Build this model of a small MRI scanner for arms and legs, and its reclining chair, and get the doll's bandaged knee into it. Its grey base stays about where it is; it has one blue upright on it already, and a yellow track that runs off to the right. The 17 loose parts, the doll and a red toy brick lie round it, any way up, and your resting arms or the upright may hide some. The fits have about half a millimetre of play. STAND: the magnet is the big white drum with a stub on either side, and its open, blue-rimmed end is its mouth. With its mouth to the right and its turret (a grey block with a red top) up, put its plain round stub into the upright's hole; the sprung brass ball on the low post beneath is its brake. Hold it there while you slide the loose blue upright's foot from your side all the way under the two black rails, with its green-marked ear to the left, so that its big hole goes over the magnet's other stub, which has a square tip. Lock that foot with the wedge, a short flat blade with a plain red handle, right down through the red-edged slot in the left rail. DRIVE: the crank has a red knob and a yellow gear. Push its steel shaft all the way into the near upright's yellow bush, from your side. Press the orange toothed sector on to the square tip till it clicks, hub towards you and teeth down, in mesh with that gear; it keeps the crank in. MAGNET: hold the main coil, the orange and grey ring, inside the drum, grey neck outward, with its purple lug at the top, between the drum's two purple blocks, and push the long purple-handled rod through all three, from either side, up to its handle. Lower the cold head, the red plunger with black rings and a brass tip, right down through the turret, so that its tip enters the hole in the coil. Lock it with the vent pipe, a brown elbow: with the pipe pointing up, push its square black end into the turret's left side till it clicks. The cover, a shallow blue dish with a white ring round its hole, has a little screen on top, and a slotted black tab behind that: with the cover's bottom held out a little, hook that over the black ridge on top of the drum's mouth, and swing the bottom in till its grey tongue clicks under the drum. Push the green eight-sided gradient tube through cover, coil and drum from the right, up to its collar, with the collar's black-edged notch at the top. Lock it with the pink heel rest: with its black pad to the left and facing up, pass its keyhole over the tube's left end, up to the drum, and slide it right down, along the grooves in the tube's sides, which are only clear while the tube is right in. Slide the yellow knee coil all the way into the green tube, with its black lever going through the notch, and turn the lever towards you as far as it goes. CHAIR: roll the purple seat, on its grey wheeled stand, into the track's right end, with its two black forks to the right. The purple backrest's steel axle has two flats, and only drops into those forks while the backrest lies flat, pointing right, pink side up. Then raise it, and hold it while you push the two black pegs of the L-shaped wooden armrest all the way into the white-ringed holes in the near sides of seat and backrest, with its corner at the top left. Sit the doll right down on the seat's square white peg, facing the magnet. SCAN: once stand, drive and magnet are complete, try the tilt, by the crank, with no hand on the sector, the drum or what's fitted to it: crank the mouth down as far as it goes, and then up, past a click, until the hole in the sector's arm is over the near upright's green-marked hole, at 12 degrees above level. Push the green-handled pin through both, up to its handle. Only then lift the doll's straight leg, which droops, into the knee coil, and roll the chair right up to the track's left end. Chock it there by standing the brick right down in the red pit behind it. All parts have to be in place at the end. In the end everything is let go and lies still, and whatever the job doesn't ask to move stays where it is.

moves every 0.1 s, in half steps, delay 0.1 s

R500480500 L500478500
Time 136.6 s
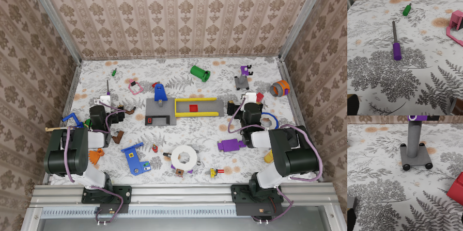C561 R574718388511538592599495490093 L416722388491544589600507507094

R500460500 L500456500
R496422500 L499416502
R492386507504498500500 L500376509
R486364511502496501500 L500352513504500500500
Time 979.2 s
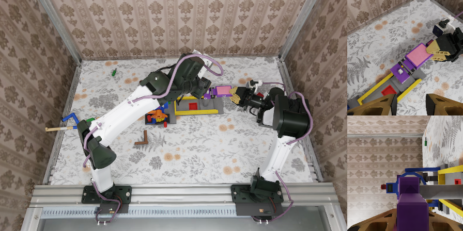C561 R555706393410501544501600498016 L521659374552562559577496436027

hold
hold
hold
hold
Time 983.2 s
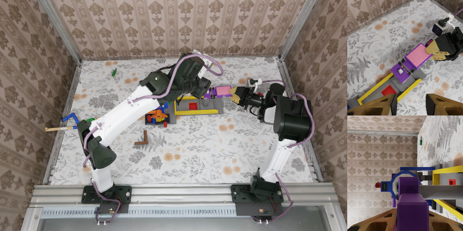C561 R555707393410506543506600501016 L521659374552562559577496436027

R495500496502502492490
R495500497502502492490
R495500496502502492490
R495498496502504492490
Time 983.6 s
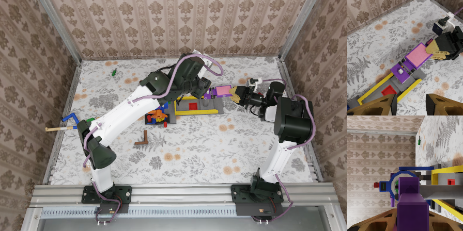C561 R555706393410507542509600501016 L521659374552562559577496436027

R495498496502504492490
R493498497502504490490
R495498497502504490490
R495498497501504489490
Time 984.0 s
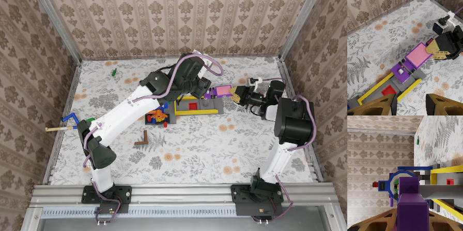C561 R555706393410509542510599501016 L521659374552562559577496436027

R496498498501504489490
R496498498501506489490
R495498497501506489490
R495498497502506487490
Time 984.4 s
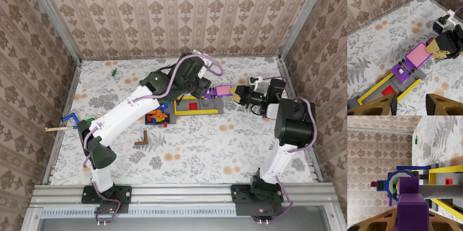C561 R555706393410511542513599501016 L521659374552562559577496436027

R496498498501506489490
R495498497502506492490
R495500497502506492490
R496500498502506492490
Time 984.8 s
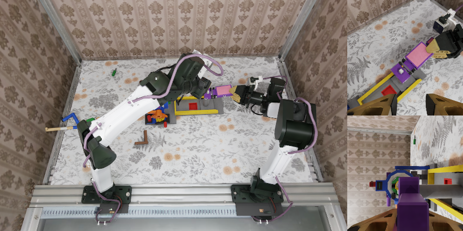C561 R555705393410512542514599502016 L521659374552562559577496436027

R496500498501506494490
R496500500501506494490
R496500500501506494490
R496500498501506494490
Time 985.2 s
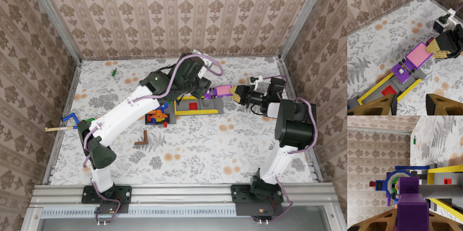C561 R555705393410512542514599502016 L521659374552562559577496436027

R496500498501506494490
R496500500501506494490
R496500500501506494490
R496500500503504495490
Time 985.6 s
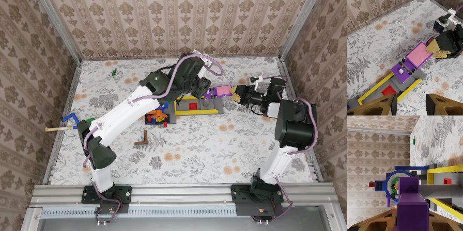C561 R556705393410513542515599501016 L521659374552562559577496436027

R496500500503504495490
R494500499503504495490
R494500499502504492490
R494498499502504490490
R494498499501504489490
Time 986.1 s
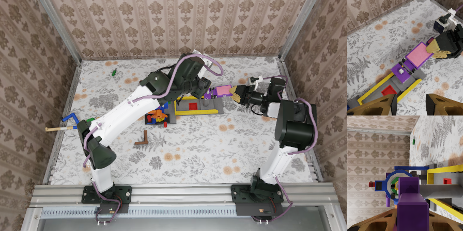C561 R556705393410513542515599502016 L521659374552562559577496436027

R494498499501504489490
R494496499502504487490
R494496499502504487490
R493494501501504483490
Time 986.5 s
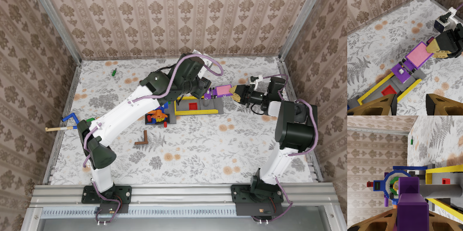C561 R555705393411516542518598502016 L521659374552562559577496436027

R491490500501504479490
R489488499502506472490
R487484498503506466490
R487480500504504460490
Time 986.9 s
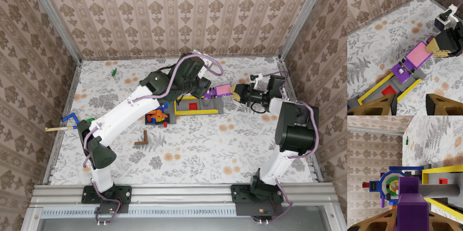C561 R555703393412522543525597501016 L521659374552562559577496436027

R487478500504504455490
R489478499504504453490
R492478498503506451490
R489480499503506451490
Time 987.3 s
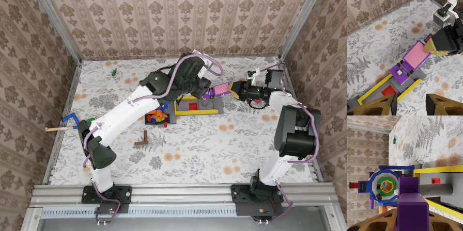C561 R552700393418538542543590502016 L521659374552562559577496436027

R487480498504506449490
R487480498504506449490
R489480499504506449490
R489482499504506449490
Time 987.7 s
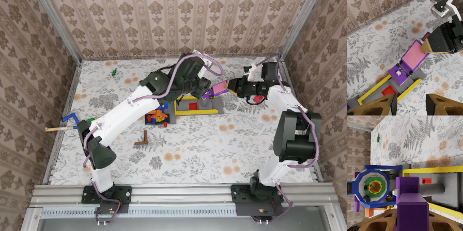C561 R550697393425551543558582503016 L521659374552562559577496436027

R489484499504506449490
R489486499506506450490
R489488499505506452490
R489490499505506452490
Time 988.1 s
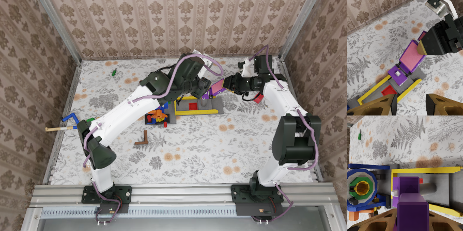C561 R547695393437565543573568504016 L521659374552562559577496436027

R489492499505506452490
R494496499505504462490
R496498500506504465490
R496500500505504467490
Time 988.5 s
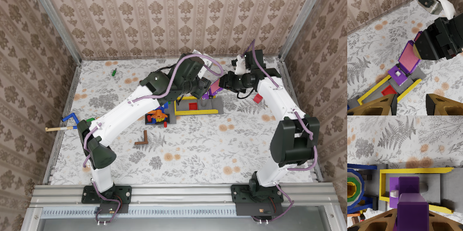C561 R544693393450575544584554504016 L521659374552562559577496436027

R495500502503504466490
R493500501504504464490
R493500501504504464490
R496502503503504470490
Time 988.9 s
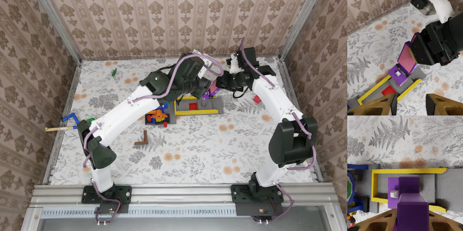C561 R542691392463581546592540505016 L521659374552562559577496436027

R501506503501504479490
R505508504500502487490
R506508505501502489490
R508506506502502492490
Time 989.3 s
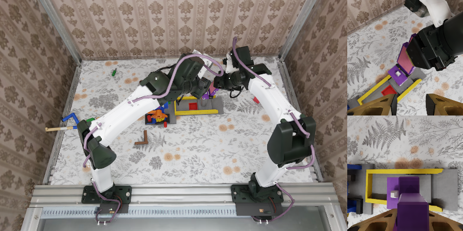C561 R541691392467582546594535505016 L521659374552562559577496436027

R508506506502502492490
R508506506502502492490
R508506506502502492490
R508506506502502492490
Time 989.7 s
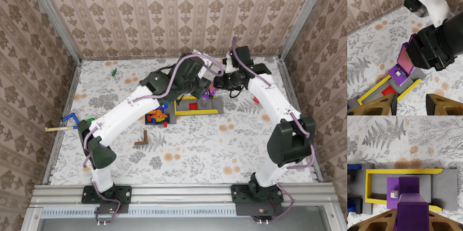C561 R541691392467582546594534505016 L521659374552562559577496436027

R508508506501502494490
R509508504501502494490
R509508504
R509508504
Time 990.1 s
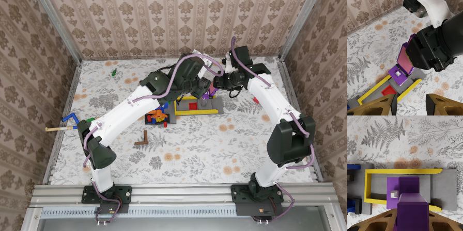C561 R541691392468583546594533505016 L521659374552562559577496436027

R509508504
R514508504500502496490 L489502490498502508500
R518508504499504493490 L478504481494504517500
R521508503499502493490 L456510470492504531500
R521508503500502491490 L440522463488506545500
R522508504500502491490 L428550457483508558507
R527506504502502492490 L421574452479508568507
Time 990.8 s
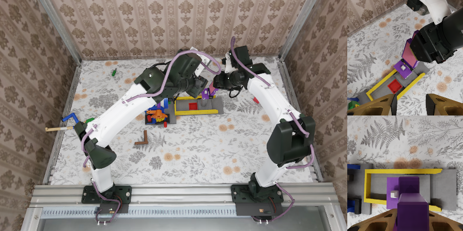C561 R541691392468583546594533505016 L516654372548566558576501436028

R525506503502502492490 L418594450476510573506
R524506505502502492490 L414600448475512572500
R524506505502502492490 L414598448475514570500
R524506505502502492490 L414596448476514568500
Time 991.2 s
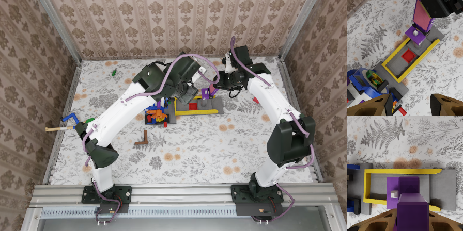C561 R541691392469583546594533506016 L506662366531580551572516432034

R524506505502502492490 L430582456480512557500
R524506505502502492490 L428578455481514555500
R524506505502502492490 L425574453481514555500
R524506505502502492490 L432564457481512549500
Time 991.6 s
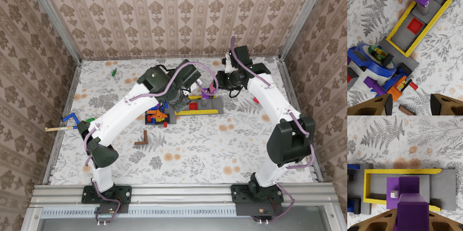C561 R541691392469583546594533506016 L499672362514589543564526427035

R524506505502502492490 L425558453481514549500
R524506505502502492490 L419558451481516549500
R524506505502502492490 L425552453483514545500
R524506505502502492490 L423548452483516545500
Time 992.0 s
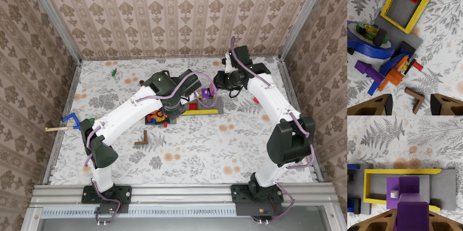C561 R541691392469583546594533506016 L491684358496594535553531421035

R524506505502502492490 L419544451483516545500
R524506505502502492490 L423540452484516543500
R524506505502502492490 L421546452481516544500
R524506505502502492490 L419550451480518546500
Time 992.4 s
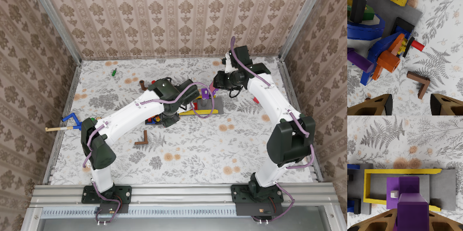C561 R541691392469583546594533506016 L485691355486594530545533417035

R524506505502502492490 L421546452482516542500
R524506505502502492490 L424550455482516542500
R524506505502502492490 L426550456480518542500
R524506505502502492490 L429550458482518538500
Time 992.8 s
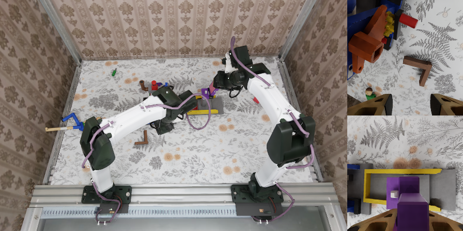C561 R541691392469583546594533506016 L477701350471593523534533412035

R524506505502502492490 L432552461482518538500
R524506505502502492490 L438550464484516534500
R524506505502502492490 L442546468485516533500
R524506505502502492490 L448538471485514531500
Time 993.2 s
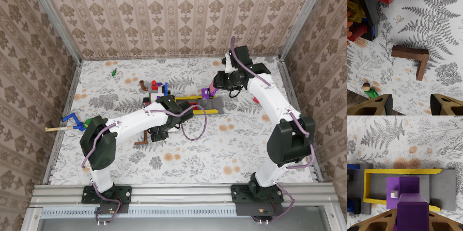C561 R541691392469583546594533506016 L470710347460590519525530408035

R524506505502502492490 L453532473486514529500
R524506505502502492490 L456528472487512527500
R524506505502502492490 L457528473485510526500
R524506505502502492490 L459524474485510526500
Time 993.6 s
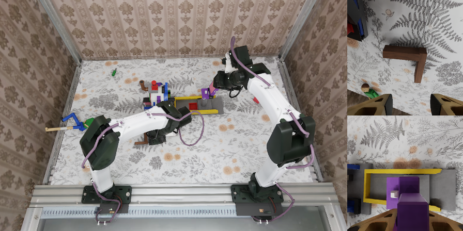C561 R541691392469583546594533506016 L468715345456588518520529406035

R524506505502502492490 L459522474485510526500
R524506505502502492490 L457524473484508528500
R524506505502502492490 L456526472484508528500
R524506505502502492490 L456526472484508528500
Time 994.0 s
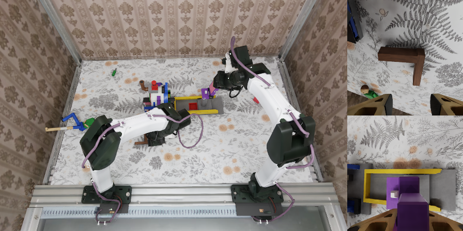C561 R541691392469583546594533506016 L467717345455587518517528406035

R524506505502502492490 L459520474485508526500
R524506505502502492490 L461514475486506524500
R524506505502502492490 L463510476486506524500
R524506505502502492490 L463508476486506524500
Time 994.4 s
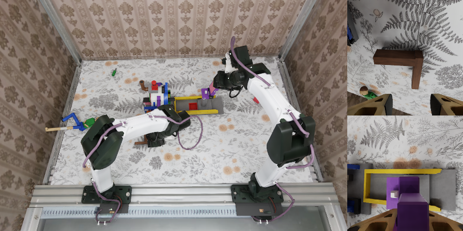C561 R541691392469583546594533506016 L466719344454587518516528405035

R524506505502502492490 L461508475486506524500
R524506505502502492490 L462506473486506524500
R524506505502502492490 L465504475487504523500
R524506505502502492490 L472498480490504517500
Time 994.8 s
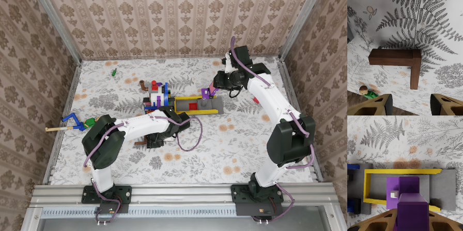C561 R541691392469583546594533506016 L465721344451586517514527405035

R524506505502502492490 L476494484491502514500
R524506505502502492490 L483492490496500509500
R524506505502502492490 L488494492497500505500
R524506505502502492490 L495496496
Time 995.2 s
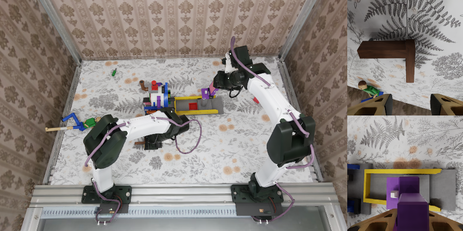C561 R541691392469583546594533506016 L462721342446583515511524404035

R524506505502502492490
R524506505502502492490
R524506505502502492490
R524506505502502492490
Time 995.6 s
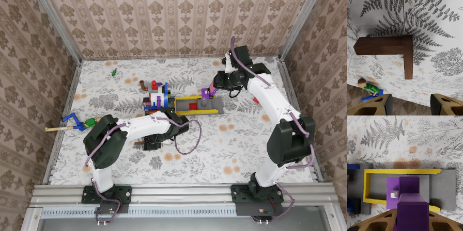C561 R541691392469583546594533506016 L461720341445582514510524403035

R524506505502502492490 L496506503
R524506505502502492490 L493514506501498498500
R524506505502502492490 L489520508
R524506505502502492490 L492522512
R524506505502502492490 L497524516503498493500
R524506505502502492490 L498524519503498493500
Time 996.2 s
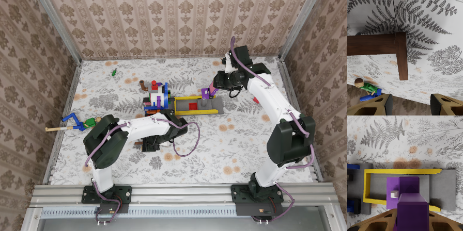C561 R541691392469583546594532506016 L459722340443581513509522403035

R524506505502502492490 L500522520506498492500
R524506505502502492490 L500524520506498492500
R524506505502502492490 L500524520506498492500
R524506505502502492490 L499522521506498492500
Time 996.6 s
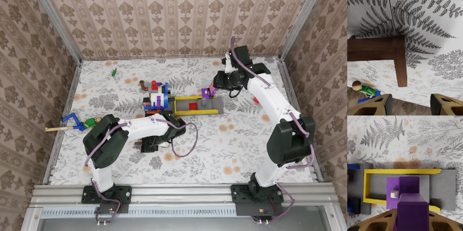C561 R541691392469583546594532506016 L457725340443581513509522403035

R524506505502502492490 L499522521506498492500
R524506505502502492490 L498522519505498494500
R524506505502502492490 L498524519505498494500
R524506505502502492490 L498524519505498494500
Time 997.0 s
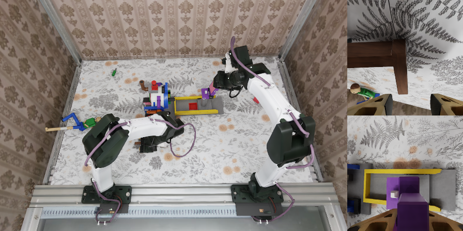C561 R541691392469583546594532506016 L456727341443581513510522403035

R524506505502502492490 L498524519505498494500
R524506505502502492490 L498524519505498494500
R524506505502502492490 L497526521505498494500
R524506505502502492490 L497526521503498493500
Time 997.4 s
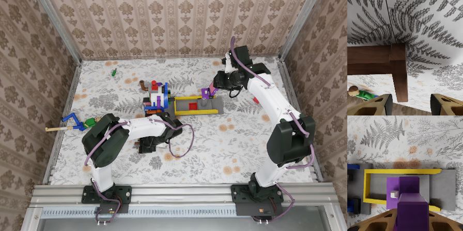C561 R541691392469583546594532506016 L454729341443581513510522403035

R524508505502502492490 L500522520503498493500
R524508505502502492490 L503516517505498494500
R524506505502502492490 L507514514505500494500
R525508503500502491490 L505512513505498494500
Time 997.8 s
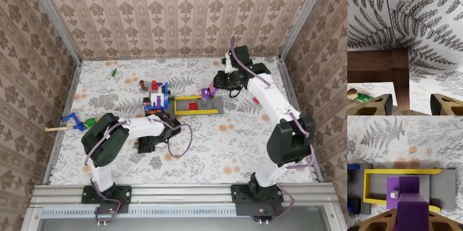C561 R541691392469583546594532506016 L453731342444582513510522403035

R525508503500502491490 L505512513504498495500
R524506505502502492490 L507510514504498495500
R522506504501502494490 L505508513
R522508504501502494490 L502506510
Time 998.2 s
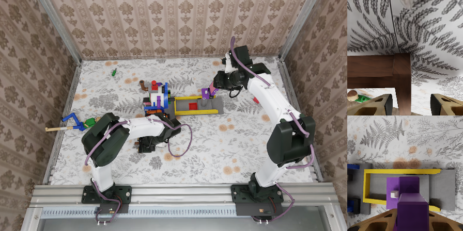C561 R541691392469583546594532506016 L454732343445582513511523403035

R522508504501502494490 L502502505
R522508504501502494490
R522508504501502494490
R523508502501504494490
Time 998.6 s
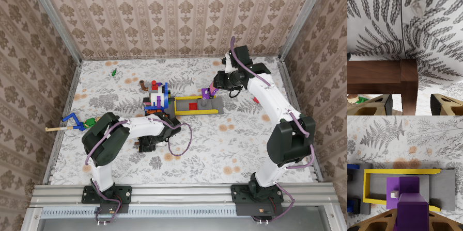C561 R541691392469583546594532506016 L454732343445583514511524404035

R523508502501502494490
R523508502499502493490 L500500500498500499466
R523508502499502493490 L500500500500500500466
R523508502501502494490 L500500500500500500487
R522506504501502494490 L501500498498500499491
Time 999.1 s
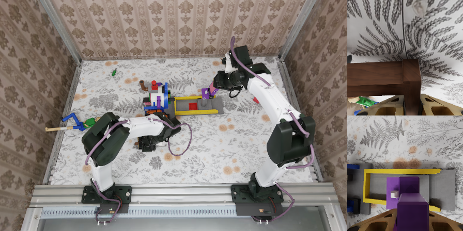C561 R541691392469583546594532506016 L454732344445582514511524404011

R522508504501502494490 L501500498498500499491
R522508504501502494490 L501500498498500499491
R522506504501502494490
R522508504501502494490
R522508504501502494490
R522508504501502494490
R523508502501502494490
R523508502501502494490
R523508502499502493490
R523508502499504493490
R522508504501504494490
R522506504501502494490
R522508504501502494490
R523508502501504494490
R522508504501502494490
R523508502499504493490 L501472498
R523508502499502493490 L501444498
R523508502501502494490 L507430490512496494491
R522508504501502494490 L512422484526492488491
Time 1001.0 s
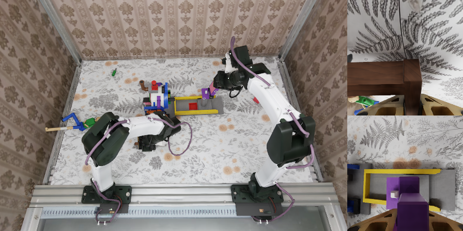C561 R541691392469583546594532506016 L454731343445583513511522403011

R522508504501502494490 L514420476536486480491
R523508502501502494490 L518424471544482477491
R523508502501504494490 L516432470546476473491
R523508502499502493490 L513438473548472474491
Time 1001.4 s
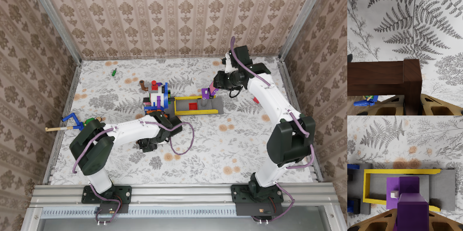C561 R541691392469583546594532506016 L458720340454586522519534408010

R523508502499502493490 L514442480549470472491
R523508502501504494490 L515442487551468471491
R522508504501502494490 L517444492550468469491
R522508504501502494490 L517442497551468467491
